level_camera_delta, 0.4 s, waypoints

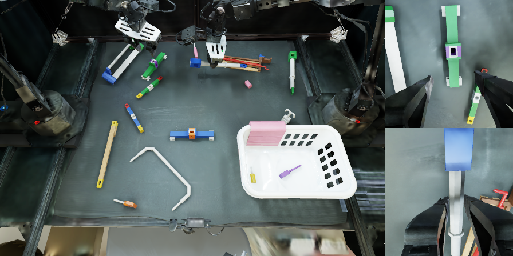R 62 611 616, -11 99 3, 0 -3 100, 14. L -177 575 645, 10 97 23, 89 1 -45, 48. Camera 674, -2 87 50, 100 2 0

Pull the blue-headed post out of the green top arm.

R512530498497500493486 L504500502502500499501
